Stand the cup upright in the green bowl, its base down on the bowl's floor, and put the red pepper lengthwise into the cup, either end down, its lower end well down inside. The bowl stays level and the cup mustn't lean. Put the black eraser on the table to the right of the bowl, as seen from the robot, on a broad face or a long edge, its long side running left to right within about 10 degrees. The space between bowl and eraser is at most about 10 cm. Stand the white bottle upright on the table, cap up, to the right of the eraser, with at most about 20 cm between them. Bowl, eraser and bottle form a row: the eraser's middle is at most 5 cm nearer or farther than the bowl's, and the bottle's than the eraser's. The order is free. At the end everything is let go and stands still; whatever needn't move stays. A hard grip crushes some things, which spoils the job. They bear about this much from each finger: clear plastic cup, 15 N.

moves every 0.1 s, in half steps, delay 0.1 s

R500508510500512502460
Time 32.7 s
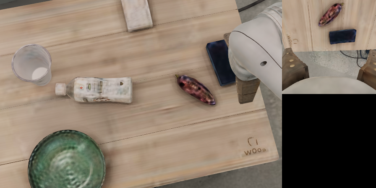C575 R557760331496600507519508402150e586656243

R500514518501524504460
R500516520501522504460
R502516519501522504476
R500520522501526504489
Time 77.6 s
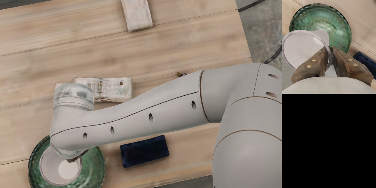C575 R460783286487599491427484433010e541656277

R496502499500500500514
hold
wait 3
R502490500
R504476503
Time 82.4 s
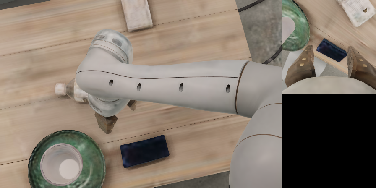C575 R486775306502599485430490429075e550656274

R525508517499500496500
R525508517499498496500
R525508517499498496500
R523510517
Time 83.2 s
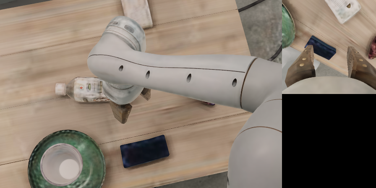C575 R495777313506598483430492429075e551658276

R520508514499498496500
R523510517
R521510518499498496500
R523510517
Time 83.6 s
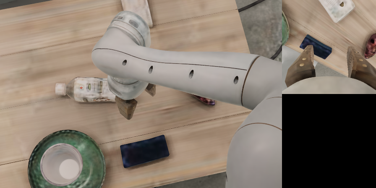C575 R499778316509598482431493428075e551660277

R521510516499498496500
R523510517
R523510519499498496500
R516508511
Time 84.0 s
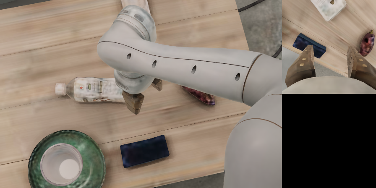C575 R504780319511598481432494427075e551661278

R514510511
R520510514499498496500
R525512517
R521512518499498496500
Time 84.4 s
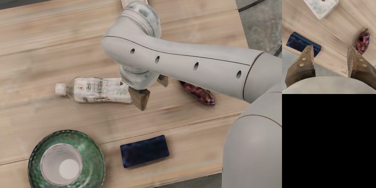C575 R508781322514597481432495426075e551663279

R523512517
R521512516499500496500
R523512517497500495500
R521512516497498495500
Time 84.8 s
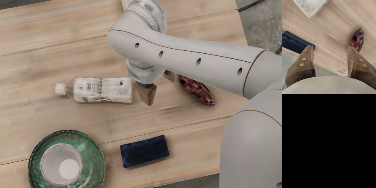C575 R512783326516597480433496426075e551664281

R514508511
R514510511
R518512514501498496500
R523514517499498494500
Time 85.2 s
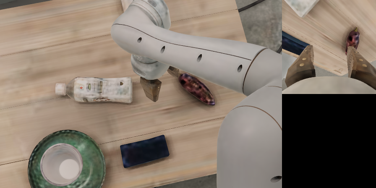C575 R516784328518596479433497425075e550666282

R521514516
R521516516499498496500
R521514516
R519514516499498496500
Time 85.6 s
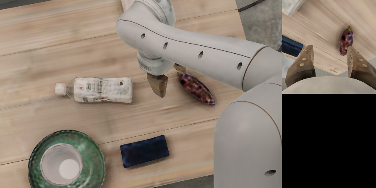C575 R521787332522595479434498425075e549669284

R522514514e481504513
R515512509498498498500e482500511
R513510509
R510514510498500498500
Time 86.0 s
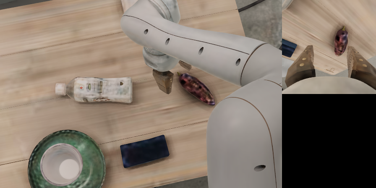C575 R524788334523595479435499424075e548669286

R513516509499500496500
R511514508
R511512508
R511512508498498498500
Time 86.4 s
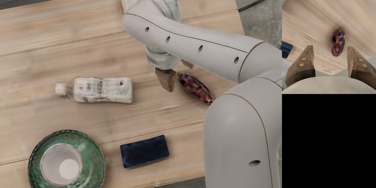C575 R526791336525594478435499424075e547671287

R511512506e486504508
R507510505
R507508505
R505510505
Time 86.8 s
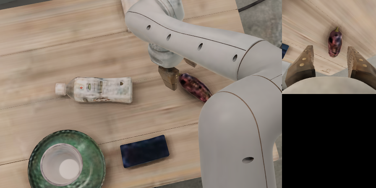C575 R528792338526594478436499423075e546672288

R505510505498500498500
R506508503
R506508503
R507508505
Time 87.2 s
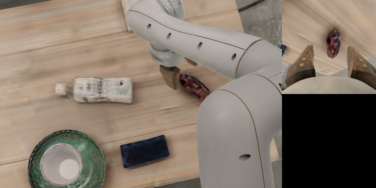C575 R529794338526594477436499423075e545673289

R507510505
R507510505500500498500e487500506
R509508506e487500506
R506506503
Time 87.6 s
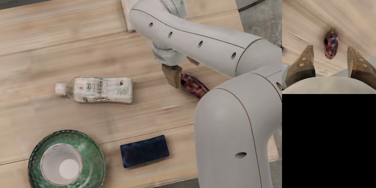C575 R531795340527594477436500424075e544674290

R504506503498498498500
R502506502
R500504500
hold
